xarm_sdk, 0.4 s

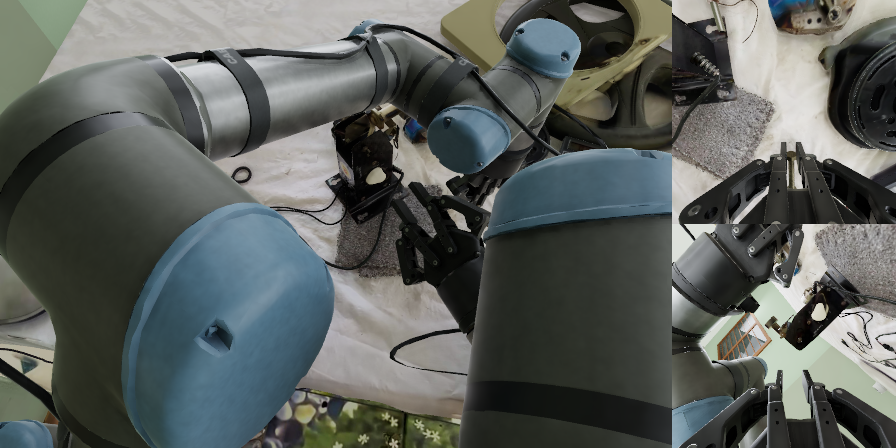R 373 -10 194, 81 59 -3, -44 57 -70, 29. L 475 -117 22, -7 7 -99, 57 -81 -10, 15. Camera 72 4 742, 42 12 -90, 14 -99 -7
right.set_servo_cartesian([373.0, -10.0, 193.7, -92.2, 45.8, -55.5])
right.set_gripper_position(286)
left.set_servo_cartesian([475.4, -117.3, 21.8, -174.3, 1.1, 35.2])
left.set_gripper_position(149)

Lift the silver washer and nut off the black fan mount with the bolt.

right.set_servo_cartesian([373.1, -9.8, 193.8, -92.2, 45.8, -55.5])
right.set_gripper_position(287)
left.set_servo_cartesian([475.4, -117.3, 21.8, -174.4, 1.1, 35.2])
left.set_gripper_position(354)
